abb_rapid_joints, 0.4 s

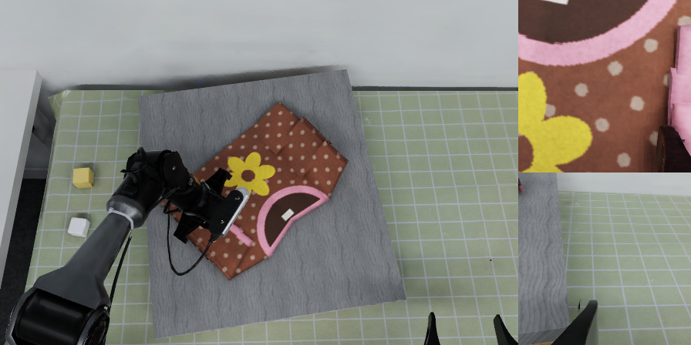R joints -1 -2 0 -7 25 1, 174 -313 174, 94 -4 -34, -1 -100 8, 100. L joints -17 110 -83 -26 65 115, 349 103 132, -7 -37 -93, -84 53 -15, 12. Camera 91 23 1005, 38 1 -93, 3 -100 0
T_ROB_R: MoveAbsJ [-0.6,-1.8,-0.2,-6.6,24.8,1.3], vmax, fine, tool0;
T_ROB_R: g_MoveTo 99.8;
T_ROB_L: MoveAbsJ [-16.7,109.8,-82.6,-25.9,65.3,114.9], vmax, fine, tool0;
T_ROB_L: g_MoveTo 11.6;

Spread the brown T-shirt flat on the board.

T_ROB_L: MoveAbsJ [-20.4,105.0,-77.7,-23.7,57.4,89.5], vmax, fine, tool0;
T_ROB_L: g_MoveTo 0.0;
